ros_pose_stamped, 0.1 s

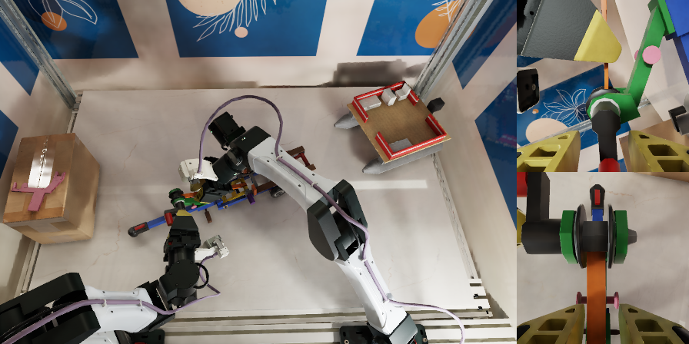R 340 135 105, -28 72 -64, 93 36 0, 22. L 266 164 130, 99 13 -10, -14 36 -92, 30. Camera -37 -10 905, 48 -1 -88, -2 -100 0
right_pose: {position: {x: 0.3397, y: 0.1348, z: 0.1050}, orientation: {x: -0.511, y: -0.747, z: -0.241, w: 0.351}}
right_gripper: {position: 0.0217}
left_pose: {position: {x: 0.2659, y: 0.1639, z: 0.1295}, orientation: {x: -0.454, y: 0.585, z: -0.340, w: 0.580}}
left_gripper: {position: 0.0304}

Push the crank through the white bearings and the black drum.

right_pose: {position: {x: 0.3441, y: 0.1264, z: 0.1118}, orientation: {x: -0.509, y: -0.748, z: -0.243, w: 0.351}}
right_gripper: {position: 0.0213}
left_pose: {position: {x: 0.2659, y: 0.1639, z: 0.1298}, orientation: {x: -0.454, y: 0.585, z: -0.340, w: 0.580}}
left_gripper: {position: 0.0312}
